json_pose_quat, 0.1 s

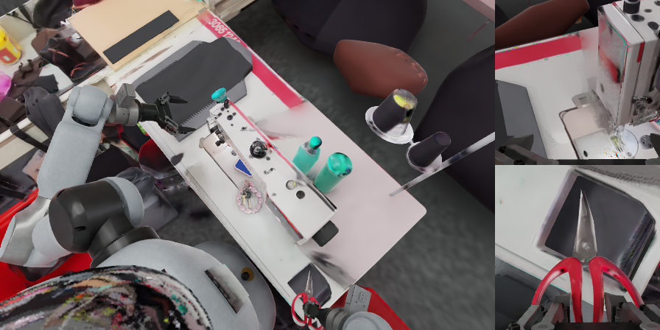R 198 -184 141, -7 19 -98, 40 -89 -20, 29. L 298 471 235, 75 -29 -60, -37 -93 -1, 102. Camera 118 -10 1069, 23 27 -94, 76 -65 0
{"right": {"position": [0.198, -0.184, 0.141], "rotation": [0.099, -0.973, -0.209, 0.015], "gripper": 0.029}, "left": {"position": [0.298, 0.471, 0.235], "rotation": [0.079, 0.877, -0.170, 0.443], "gripper": 0.102}}

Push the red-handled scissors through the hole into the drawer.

{"right": {"position": [0.201, -0.174, 0.120], "rotation": [0.077, -0.978, -0.191, 0.024], "gripper": 0.000}}
